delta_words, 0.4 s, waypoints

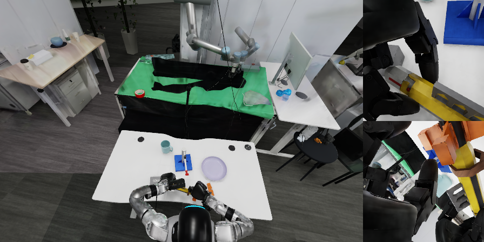R 130 1050 328, 13 84 52, -96 -2 28, 46, tips -11 56 132, -10 111 130, -48 45 62. L -23 1081 359, 27 92 -29, -24 -22 -94, 27, tips 5 -72 131, 6 -104 130, -40 -46 63. Camera 1163, 2 75 66, 100 -2 0

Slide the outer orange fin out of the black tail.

R down 19 away 20 tipaway 2 tipleft 1 close 2t500500500i500499500 L right 0 close 27t500500500i500500500
